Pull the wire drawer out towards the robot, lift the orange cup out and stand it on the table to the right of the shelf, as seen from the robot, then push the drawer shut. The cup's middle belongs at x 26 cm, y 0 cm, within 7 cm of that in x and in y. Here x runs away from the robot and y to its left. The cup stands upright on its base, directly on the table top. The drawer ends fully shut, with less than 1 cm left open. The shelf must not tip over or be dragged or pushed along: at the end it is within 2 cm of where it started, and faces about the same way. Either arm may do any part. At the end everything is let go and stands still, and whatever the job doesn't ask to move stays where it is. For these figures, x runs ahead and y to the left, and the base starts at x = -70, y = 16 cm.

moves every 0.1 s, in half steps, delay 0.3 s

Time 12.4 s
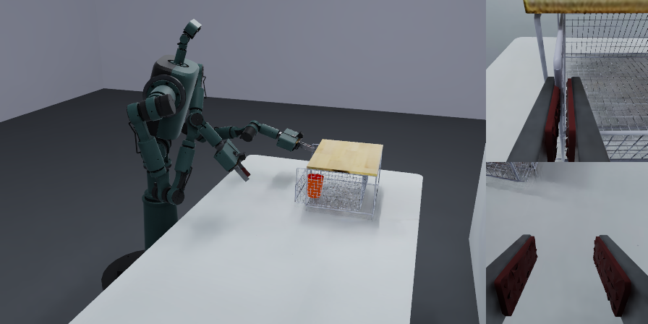C520 R508672690565576489487498401036e440686680 L579678782590530469468500405003e448676829 E500538

R568468606498510502500 L441506520
R568492610496510504500 L441506520
R566516604498510504500e495472578 L443506518
R563532600498510502500e484478571 L443506518
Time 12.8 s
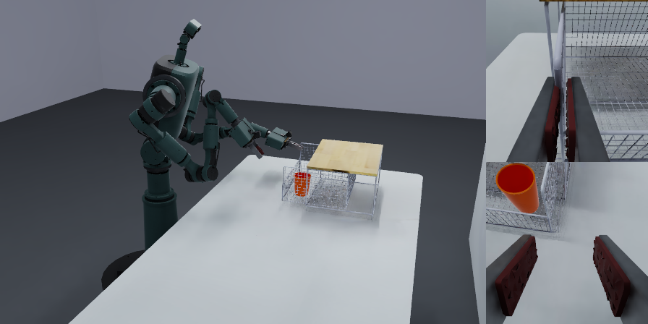C520 R524659714562577483478496403035e467673703 L565678786590530469468500405003e435680833 E500538

R547554574498508504500 L451504518
R530570551498506504500 L457504516
R517554531498504502500 L468504511
R511536518498502502500 L478504507
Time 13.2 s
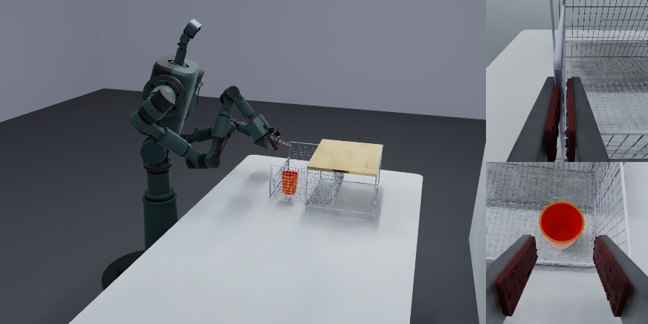C520 R537665734559578477471494404035e467668715 L553678790590530469468500405003e424682836 E500538

R504516508 L490502502
Re492502508
Re492502506
hold
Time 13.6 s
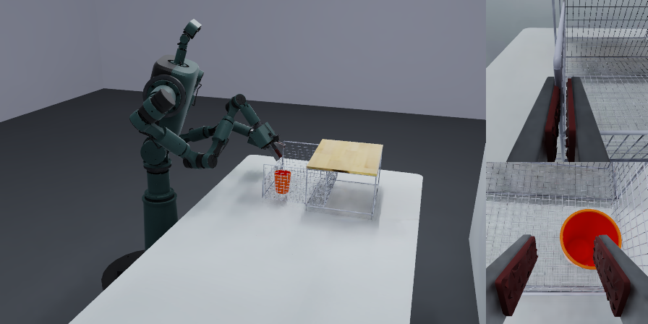C520 R540674739556579475469492405035e464668717 L548678792590530469468500405003e419682838 E500538

hold
hold
R510520496
R518540491
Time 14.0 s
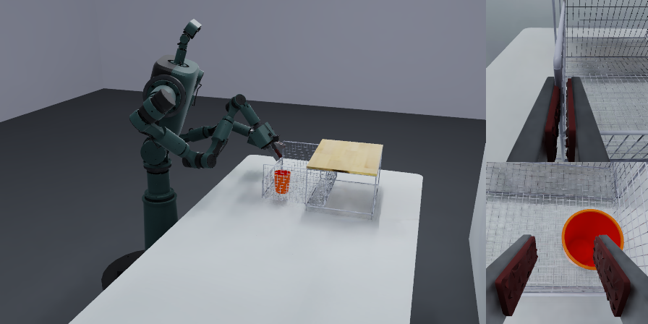C520 R539674739557579475469492405035e463669717 L548678792590530469468500405003e419682838 E500538

R520548489
R522550489500502498500
R520544489
R516540489
R514536492
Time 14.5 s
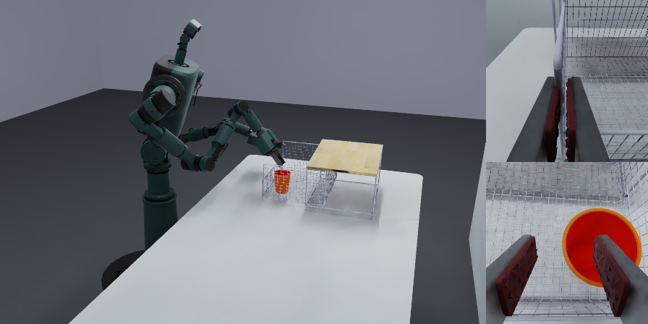C520 R544683737557578475468493405035e462671714 L548678792590530469468500405003e419682838 E500538

R514532494
R508516498
hold
hold
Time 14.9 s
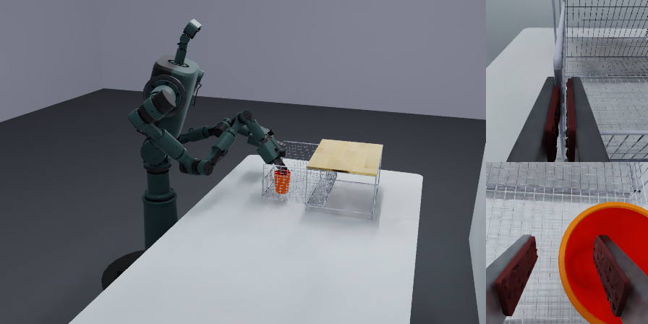C520 R547691735557578475468493405035e461673712 L548678792590530469468500405003e419682838 E500538

hold
R500500500500500500465
R500500500500500500465
R500500500500500500480
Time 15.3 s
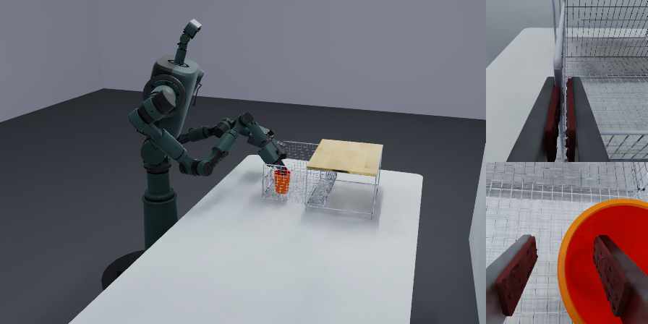C520 R547691735557578474468492406035e461674711 L548678792590530469468500405003e419682838 E500538

R500500500500500500493
R500500500500500500493
R500500500500500500493
R498484500
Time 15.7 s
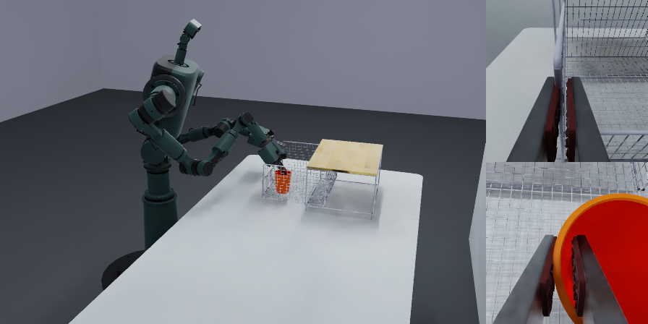C520 R547691735557578474468492406008e461673711 L548678792590530469468500405003e419682838 E500538

R498466502
R496444502
R494426502
R494422504
R496426504
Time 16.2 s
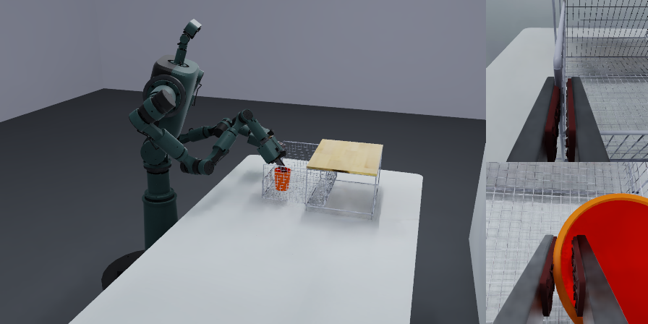C520 R546685735557578474468492406008e463671713 L548678792590530469468500405003e419682838 E500538

R498448502
R498466502
R500482502e499492516
R500496500e492498512
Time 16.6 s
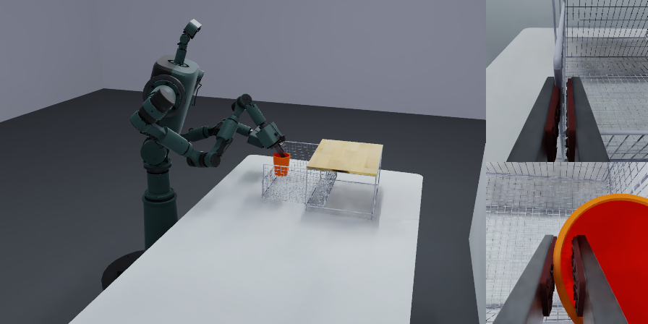C520 R546670736557578474468493406008e468666717 L548678792590530469468500405003e419682838 E500538

hold
hold
hold
hold
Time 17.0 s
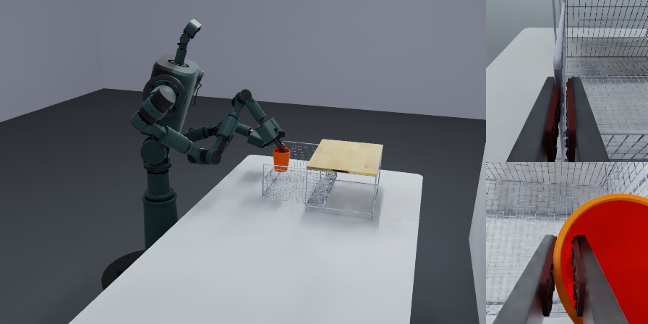C520 R545668736557578474468493406008e469664719 L548678792590530469468500405003e419682838 E500538

R504478500
R508458498
R512432488
R515412477
R500440432e526484491
R482474389e507520464
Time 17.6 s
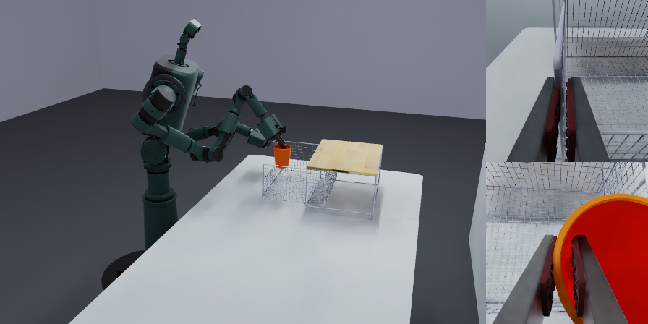C520 R546662735557578474468492406008e472662719 L548678792590530469468500405003e419682838 E500538

R474494375
R474498373
R474502371
R474502371
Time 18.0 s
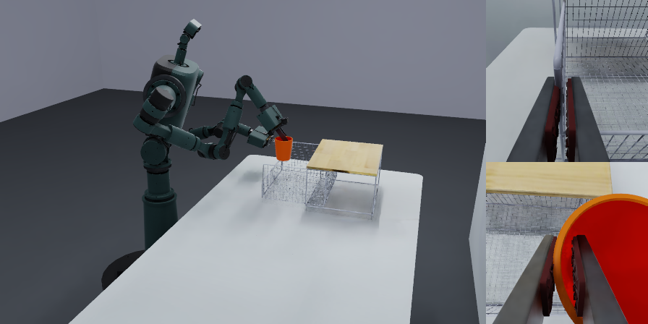C520 R544651715557578475469492405008e478660713 L548678792590530469468500405003e419682838 E500538

R474502371
R472500373e514512386
R472510377e502514374
R474518377
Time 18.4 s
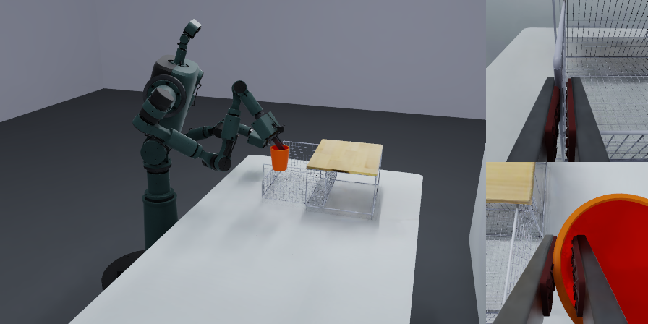C520 R539651687557578475469492405008e479665696 L548678792590530469468500405003e419682838 E500538

R486568424
R493614472
R494634492e366570444
R496636498e366552436
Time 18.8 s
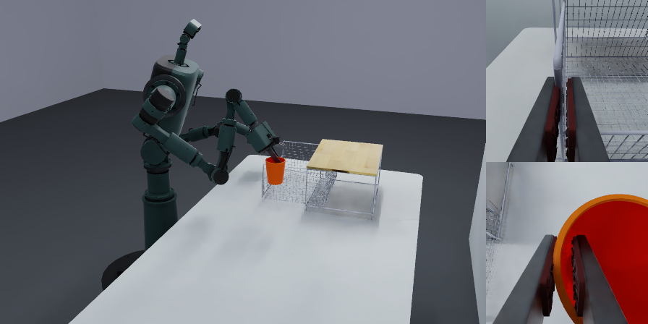C520 R534657664558577474468493406008e473672676 L548678792590530469468500405003e419682838 E500538

R494624496
R494608498
R496580498
R496554500e461502477
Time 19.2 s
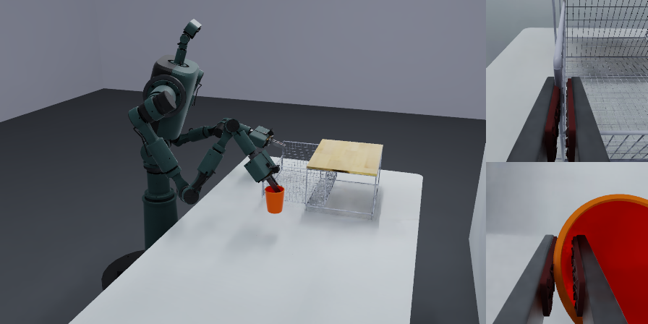C520 R534682663558578475468493405008e451683668 L548678792590530469468500405003e419682838 E500538

R498532500e479498477
R498520498
R500510500500500500523
R500502500500500500523
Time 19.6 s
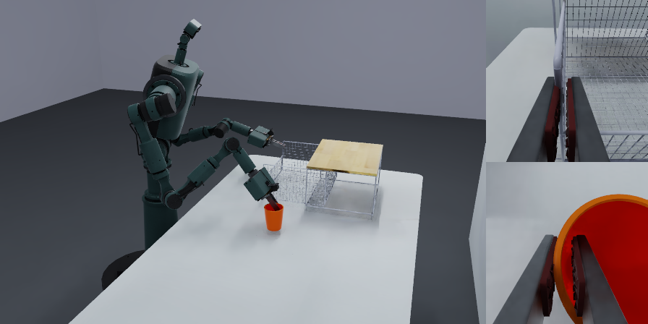C520 R533698663557578475468493406008e437686665 L548678792590530469468500405003e419682838 E500538

R500500500500500500513
hold
hold
hold
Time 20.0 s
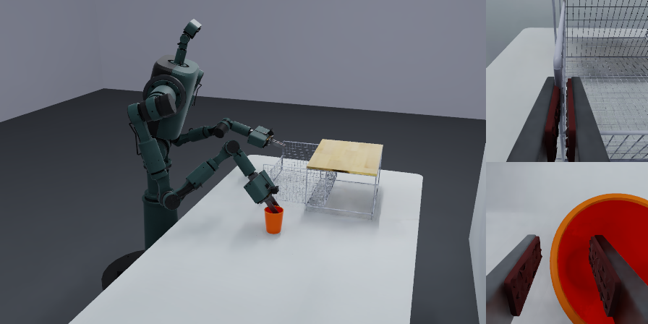C520 R534699663557578475468493405030e436686664 L548678792590530469468500405003e419682838 E500538

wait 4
R494486502 L512500496
R488470504 L526500493
R482454505 L542498489
R478446507 L551498482
R468448489 L557496480
R455454469e503490464 L563496482
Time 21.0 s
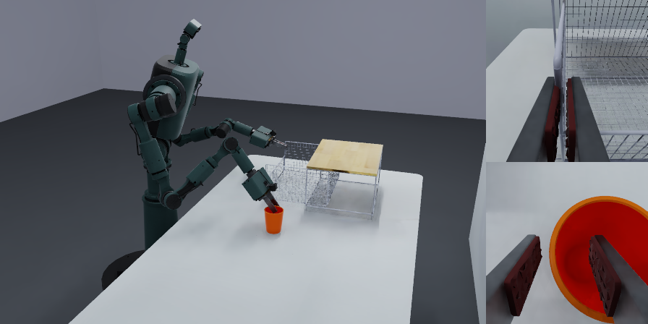C520 R532694663557578474468493406030e437686664 L552678791590529469468500405003e423682837 E500538

R453460461500500500540e497488454 L563496480
R453464457498500500540 L563492480
R465474469498500500540 L561494480
R479484481500500502522 L559498478
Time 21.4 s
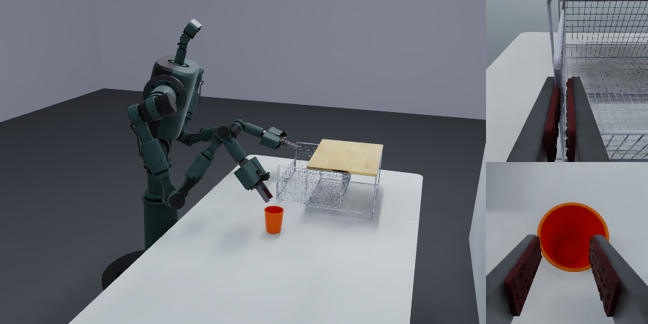C520 R523683659557578475468493405045e440685660 L566678786591529469468500405003e436680833 E500538

R490492492500500502505e499490474 L561494480
Re495492474 L563492480
L558494482
L554492484
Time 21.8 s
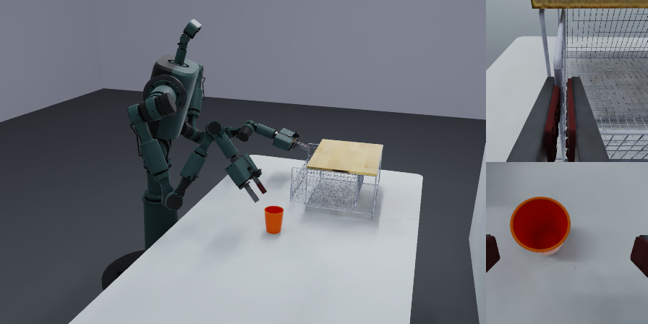C520 R517679654557578474468492406085e440683655 L579678782591529469468500405003e448675830 E500538

L540498487
L530492491
Re494496488 L520496493
Re494496486 L516498494
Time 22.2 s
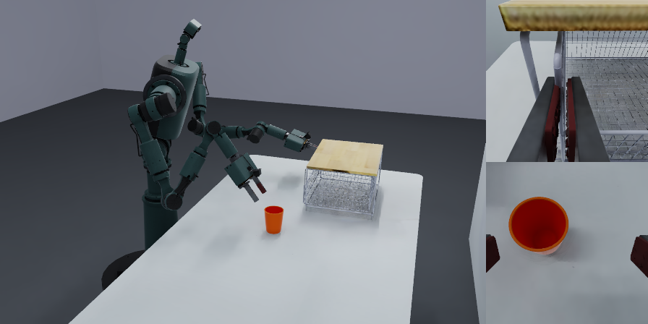C520 R517679654556578474468492406085e440682653 L590678778591529469468500405003e457670828 E500538

L510500496
L502498500
hold
hold
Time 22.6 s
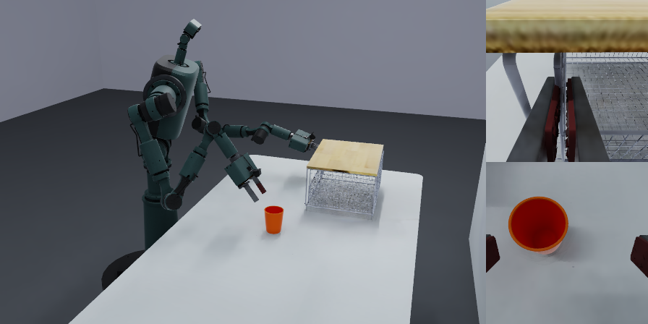C520 R517679654556578474468492406085e440682652 L594678777591529469468500405003e461668827 E500538

L500500500500500500514
L500500500500500500509
hold
hold
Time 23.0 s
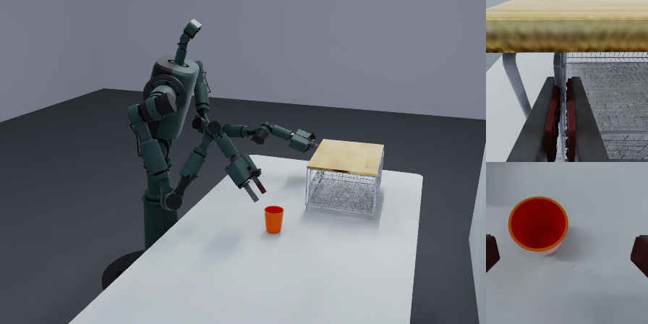C520 R517679654556578474468492406085e440682651 L594678777591529469468501405010e461668827 E500538

hold
hold
hold
L484500504
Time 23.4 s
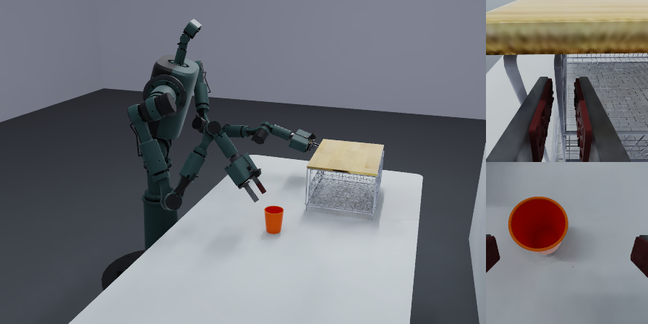C520 R517679654556578474468492406085e440682651 L594678777591529469468501405013e460669827 E500538

L468500511
L452498515
L441492518
L431488522498500500540
L423490526498500502540
L441490520500500502540
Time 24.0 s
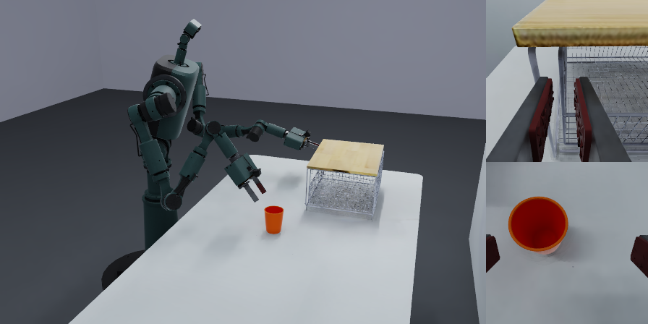C520 R517679654556578474468492406085e440682651 L585675780591528469468501405013e453673828 E500538

L460496511500500500540
L482502503500500500524
L496502500500500502507
hold
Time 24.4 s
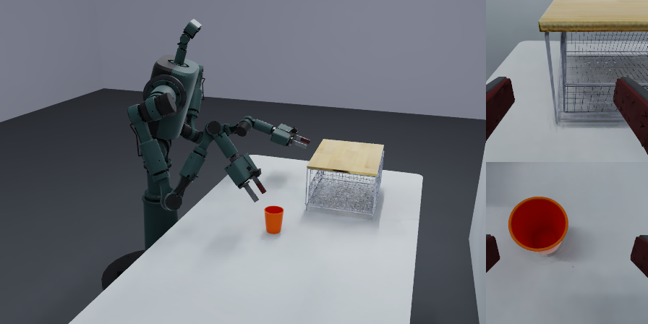C520 R517679654556578474468492406085e440682651 L572673784591528469468500405080e443677830 E500538

hold
hold
hold
hold
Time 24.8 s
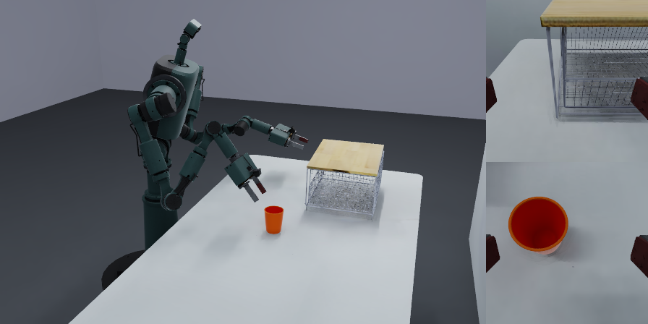C520 R517679654556578474468492406085e440682651 L571673785591529469468500405086e441677830 E500538

hold
hold
hold
hold
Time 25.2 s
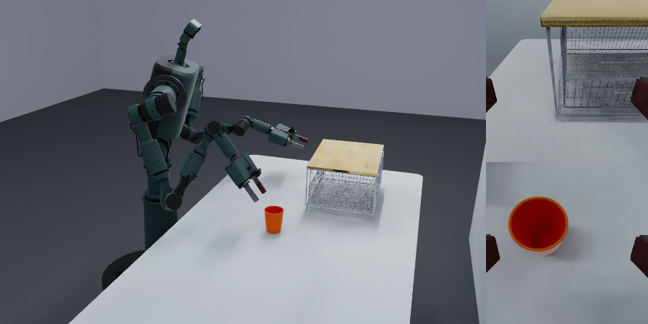C520 R517679654556578474468492406085e440682651 L571673785591529469468500405086e441677830 E500538

hold
hold
hold
hold
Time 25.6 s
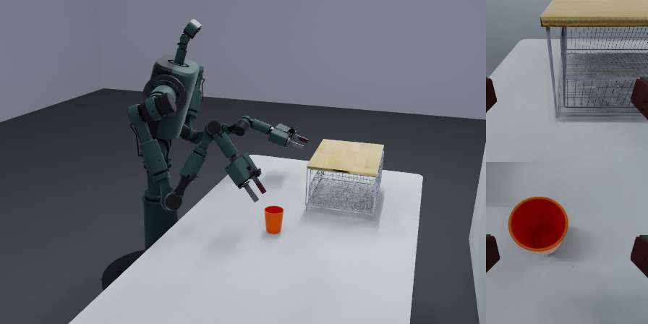C520 R517679654556578474468492406085e440682651 L571673785591529469468500405086e441677830 E500538

hold
hold
hold
hold
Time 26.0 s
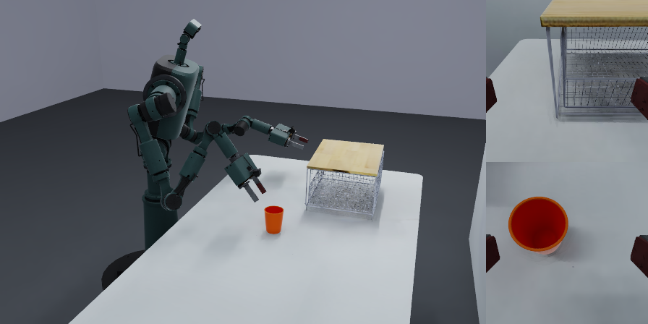C520 R517679654556578474468492406085e440682651 L571673785591529469468500405086e441677830 E500538

done
